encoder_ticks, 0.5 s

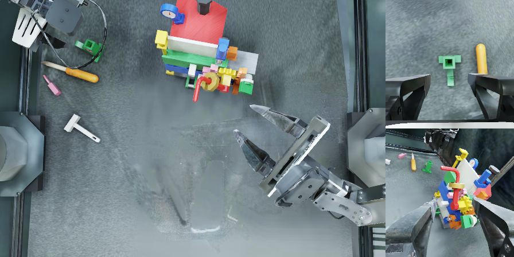R joints 23 -12 50 -98 61 99, 50 -92 234, 63 75 -20, 74 -49 47, 48. L joints 60 -2 28 -15 61 93, 265 271 118, -8 -24 -97, -91 42 -3, 48. Camera 2 -2 719, 8 1 -100, -1 -100 -1
2308,1915,2619,932,2739,3175,48,2736,2021,2372,1876,2745,3104,48

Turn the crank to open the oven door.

2308,1915,2619,932,2739,3175,49,2728,2061,2377,1874,2714,3086,48
